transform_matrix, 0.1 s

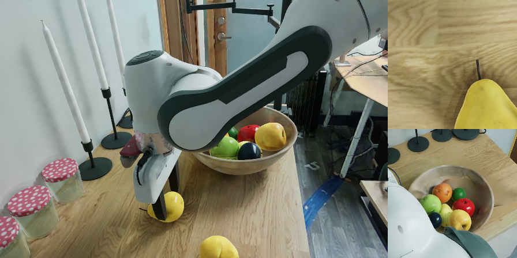R 679 -14 53, -1 0 -100, -12 -99 0, 79. Camera 526 432 510, 15 -85 -51, -99 -14 -7
matrix: 0.992 -0.122 -0.006 0.679 -0.122 -0.992 0.000 -0.014 -0.006 0.001 -1.000 0.053; gripper: 0.079

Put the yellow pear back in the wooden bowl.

matrix: 0.992 -0.122 -0.003 0.679 -0.122 -0.992 0.000 -0.014 -0.003 0.001 -1.000 0.047; gripper: 0.080
